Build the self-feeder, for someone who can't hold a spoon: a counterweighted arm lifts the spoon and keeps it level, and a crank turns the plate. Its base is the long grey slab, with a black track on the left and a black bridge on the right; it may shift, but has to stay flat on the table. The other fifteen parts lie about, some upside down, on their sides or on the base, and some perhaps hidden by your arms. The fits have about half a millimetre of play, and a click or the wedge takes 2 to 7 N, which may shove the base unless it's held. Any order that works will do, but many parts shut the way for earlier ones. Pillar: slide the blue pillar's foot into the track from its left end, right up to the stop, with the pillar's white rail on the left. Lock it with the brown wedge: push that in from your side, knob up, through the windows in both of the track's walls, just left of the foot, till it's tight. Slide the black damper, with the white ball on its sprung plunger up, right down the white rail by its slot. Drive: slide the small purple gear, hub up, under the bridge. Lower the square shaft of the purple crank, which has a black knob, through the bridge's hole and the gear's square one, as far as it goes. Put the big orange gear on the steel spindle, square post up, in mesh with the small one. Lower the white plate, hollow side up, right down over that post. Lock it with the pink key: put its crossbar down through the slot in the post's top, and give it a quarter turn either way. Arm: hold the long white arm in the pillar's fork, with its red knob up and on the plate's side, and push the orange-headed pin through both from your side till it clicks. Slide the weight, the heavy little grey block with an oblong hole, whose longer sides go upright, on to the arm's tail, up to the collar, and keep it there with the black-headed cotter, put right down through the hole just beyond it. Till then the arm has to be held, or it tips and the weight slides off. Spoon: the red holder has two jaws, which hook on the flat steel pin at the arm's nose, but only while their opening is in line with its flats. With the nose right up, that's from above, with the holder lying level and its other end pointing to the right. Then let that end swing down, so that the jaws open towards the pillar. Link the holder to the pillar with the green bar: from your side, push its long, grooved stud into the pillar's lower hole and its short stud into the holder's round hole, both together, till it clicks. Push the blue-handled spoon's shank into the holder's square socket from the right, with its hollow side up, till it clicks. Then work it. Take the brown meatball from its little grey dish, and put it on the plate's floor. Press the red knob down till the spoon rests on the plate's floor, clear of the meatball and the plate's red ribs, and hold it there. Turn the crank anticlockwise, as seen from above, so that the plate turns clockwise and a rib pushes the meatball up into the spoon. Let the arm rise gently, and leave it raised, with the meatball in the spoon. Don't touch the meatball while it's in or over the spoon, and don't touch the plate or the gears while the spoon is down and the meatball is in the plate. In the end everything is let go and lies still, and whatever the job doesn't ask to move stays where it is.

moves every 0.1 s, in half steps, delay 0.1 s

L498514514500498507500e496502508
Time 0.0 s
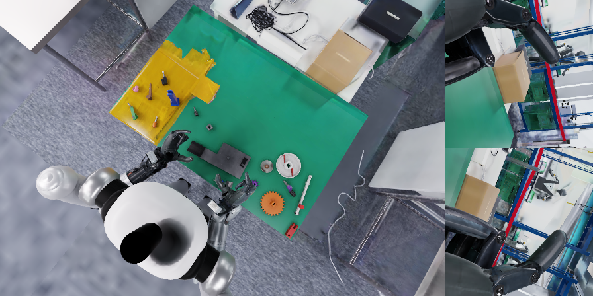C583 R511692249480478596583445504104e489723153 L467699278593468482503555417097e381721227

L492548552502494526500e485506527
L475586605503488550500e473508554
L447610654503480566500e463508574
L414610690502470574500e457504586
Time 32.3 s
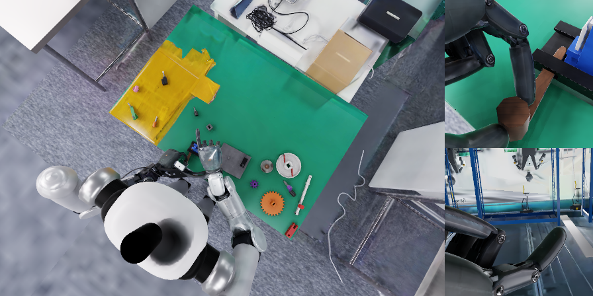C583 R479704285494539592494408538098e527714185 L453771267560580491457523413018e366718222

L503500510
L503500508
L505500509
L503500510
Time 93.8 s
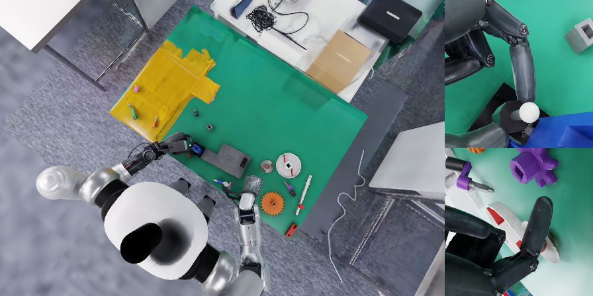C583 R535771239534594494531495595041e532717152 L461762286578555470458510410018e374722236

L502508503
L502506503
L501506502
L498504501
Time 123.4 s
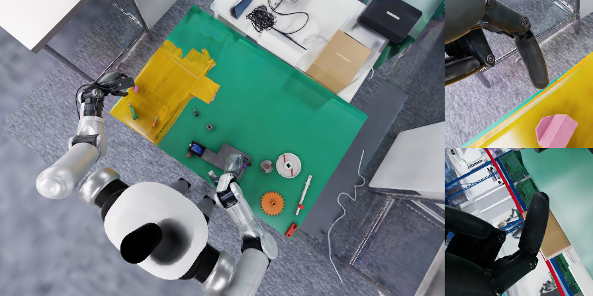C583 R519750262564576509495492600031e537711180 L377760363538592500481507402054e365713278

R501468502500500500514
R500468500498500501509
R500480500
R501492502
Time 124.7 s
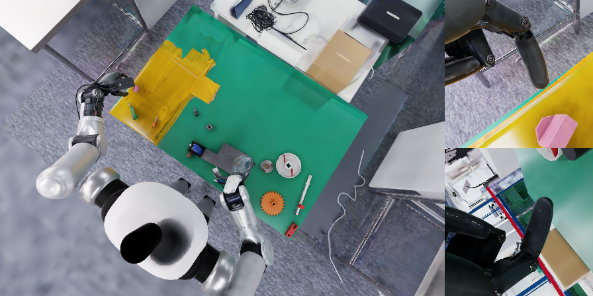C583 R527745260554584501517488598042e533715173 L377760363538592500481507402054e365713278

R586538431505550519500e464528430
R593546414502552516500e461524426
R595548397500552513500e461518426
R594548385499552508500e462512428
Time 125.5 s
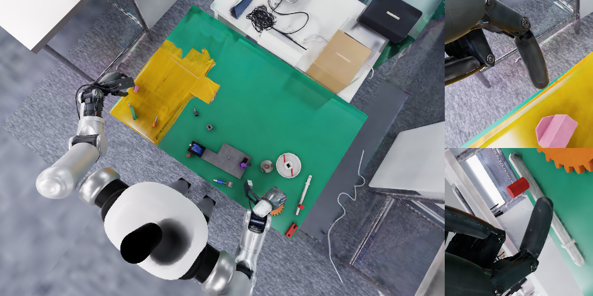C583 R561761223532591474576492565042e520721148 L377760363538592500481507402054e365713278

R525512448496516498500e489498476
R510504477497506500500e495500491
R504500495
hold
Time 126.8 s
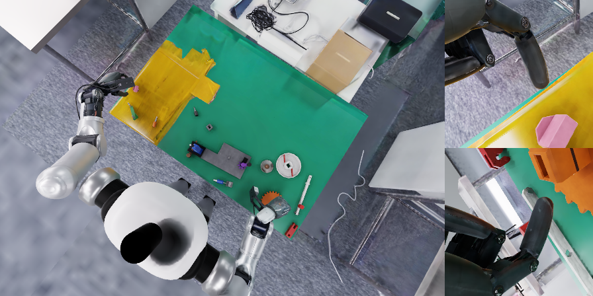C583 R566768214530590469582493557042e517721144 L377760363538592500481507402054e365713278

R498518501502500499489
R498516501500500500495
R497514500
R498510501500500500489
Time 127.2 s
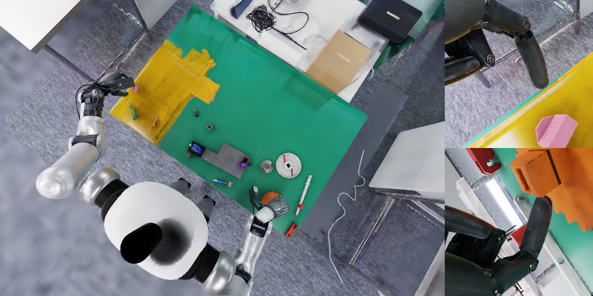C583 R566772214530590469582493557036e517722144 L377760363538592500481507402054e365713278

R500508503500500500489
R501504502500500500485
R500500503502498499490
R498500501502498499493
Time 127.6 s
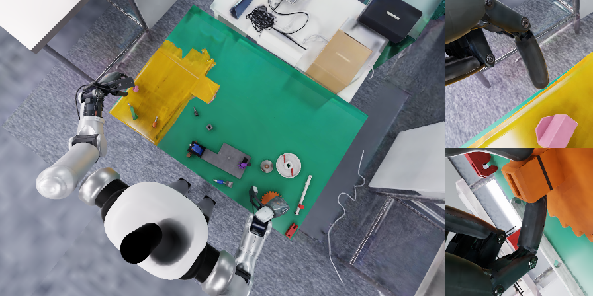C583 R566773214530590469582493557022e516722145 L377760363538592500481507402054e365713278

R500500500500500500493
R500500500500500500493
R500488500
R500476500
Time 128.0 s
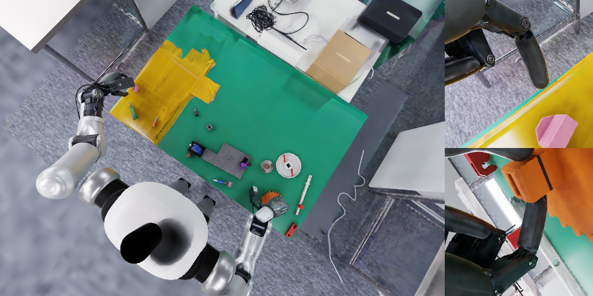C583 R566773214530590469582492557022e516722144 L377760363538592500481507402054e365713278

R502482499
R502482499
R502476499
R503480500
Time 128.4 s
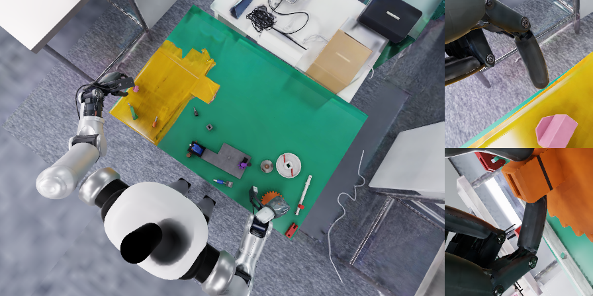C583 R566769214530590469582492557022e517721144 L377760363538592500481507402055e365713278

R502492499
hold
hold
hold
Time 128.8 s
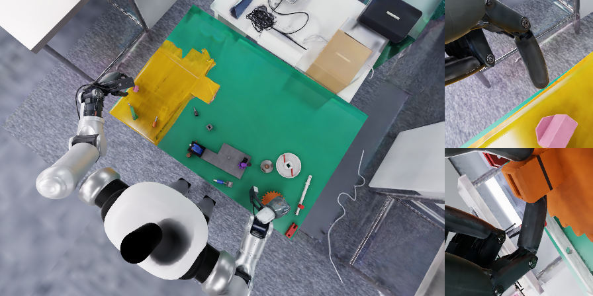C583 R566767214530590470582492557022e517721145 L377760363538592500481507402055e365713278

R496488531504492499490e507500512
R477456608518472497490e527500545
R449410693530446492490e552496584
R424372732536430488490e566486608
R410356718533426480490e569472613
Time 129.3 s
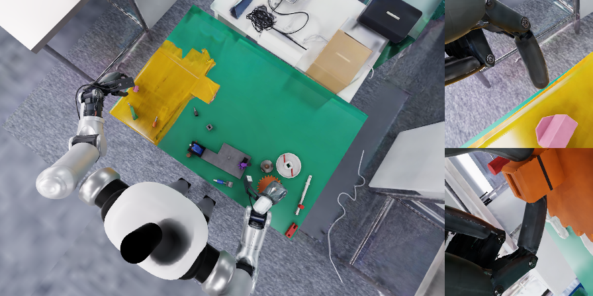C583 R558756240538592491564482575022e523721154 L377760363538592500481507402055e365713278

R414372667526436478490e559466596
R441414601517458482490e539474564
R476464541507484492490e516488528
R496492511
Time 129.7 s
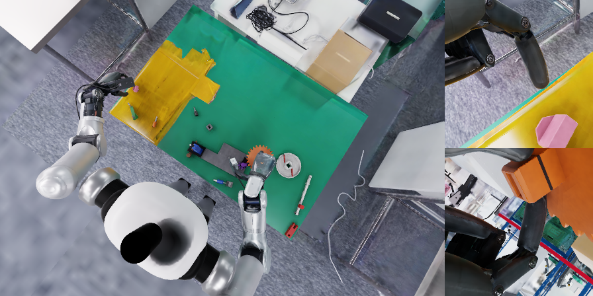C583 R544735268546586520530463588022e533716170 L377760363538592500481507402055e365713278

hold
hold
hold
R486502508500492500490e502498503
R456510528500476500490e507494515
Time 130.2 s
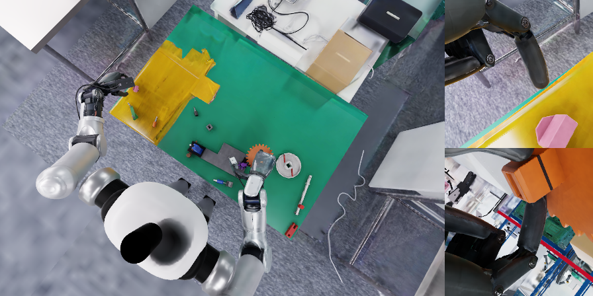C583 R543735269546586521528463589022e534715171 L377760363538592500481507402055e365713278

R420522546500456500490e512488529
R387532554499438498490e513480540
R370546544494424495490e518474549
R370558524489416489490e519468554
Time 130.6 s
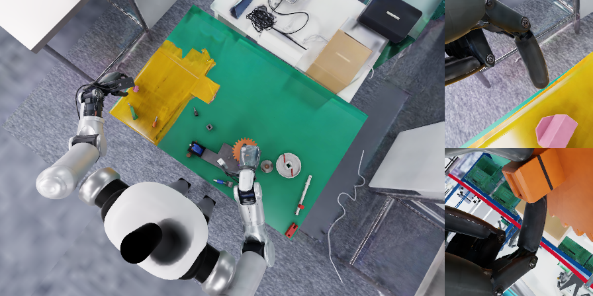C583 R525740277536587535495464593022e536712177 L377760363538592500481507402055e365713278

R390568498485414484490e519464554
R419574476483416481490e519462551
R454572463480424477490e518462547
R484564457480438477490e515466539
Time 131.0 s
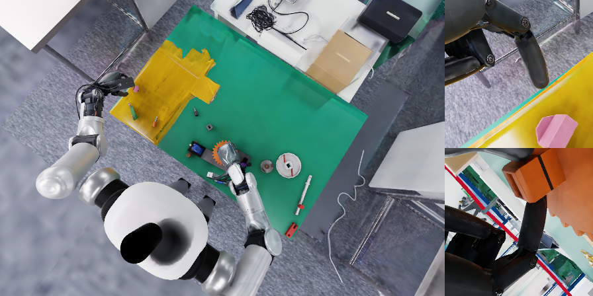C583 R504755275520588542439478576022e540706187 L377760363538592500481507402055e365713278

R504548462484454479490e510472530
R509528475489472486490e506482518
R504508492495488494490e502492509
hold
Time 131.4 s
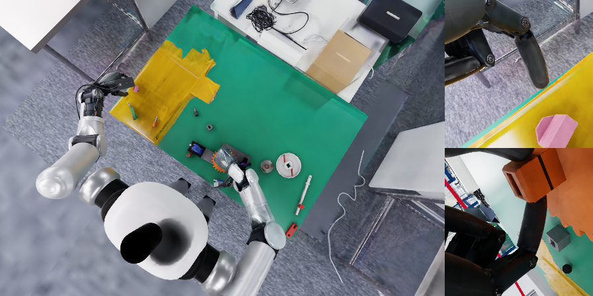C583 R503763269519590539418493557022e542701192 L377760363538592500481507402055e365713278

hold
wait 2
R504504502500502500490
R506506505501504502490
R510506507
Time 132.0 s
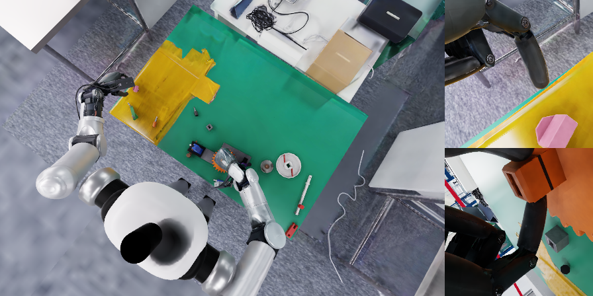C583 R504763269519590539418493557021e541701192 L377760363538592500481507402055e365713278

R510504507
R509502505
R506500505
R506500505
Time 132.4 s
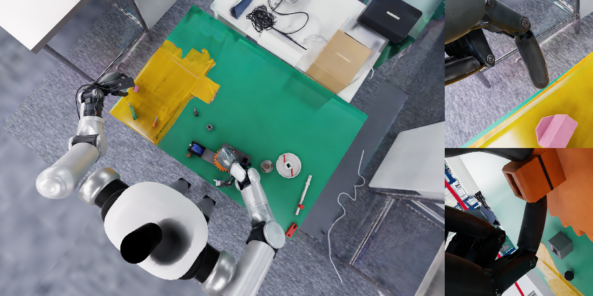C583 R506764270519590539418493557021e541701193 L377760363538592500481507402055e365713278

R506500505
R506500505
R506500505
R506500505
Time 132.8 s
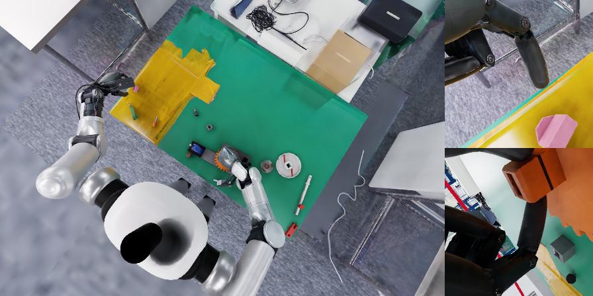C583 R507765271519590539418493557021e541701193 L377760363538592500481507402055e365713278

R506500505
R506500505
R506500505
R506500505
